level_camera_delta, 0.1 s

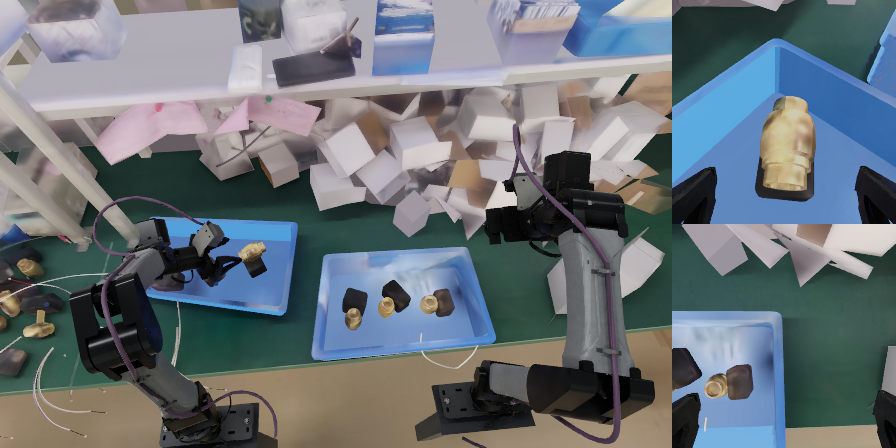R 344 645 415, -2 88 47, 100 -2 7, 90. L -293 829 469, 73 50 47, 57 -7 -82, 72. Camera 965, -2 83 55, 100 2 0

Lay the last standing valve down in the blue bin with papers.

L507491500510507495501
